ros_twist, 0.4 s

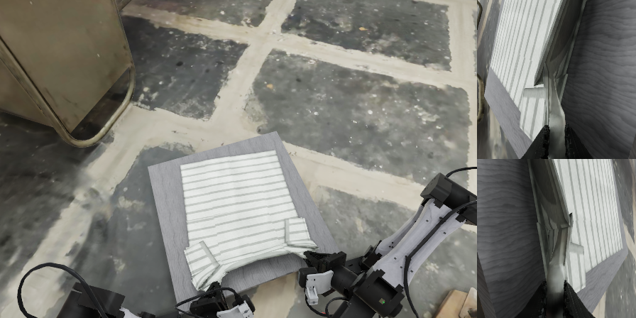R 54 -131 126, 78 38 -49, 59 -21 78, 11. L 44 122 123, 82 -28 -49, -56 -24 -79, 12. Camera -118 107 939, 53 -15 -83, -27 -96 0

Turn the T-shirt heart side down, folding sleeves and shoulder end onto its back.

right_twist: {linear: {x: 0.040, y: 0.024, z: 0.149}, angular: {x: 0.00, y: 0.33, z: -0.17}}
right_gripper: {position: 0.000}
left_twist: {linear: {x: 0.070, y: 0.018, z: 0.153}, angular: {x: -0.03, y: 0.32, z: -0.13}}
left_gripper: {position: 0.000}
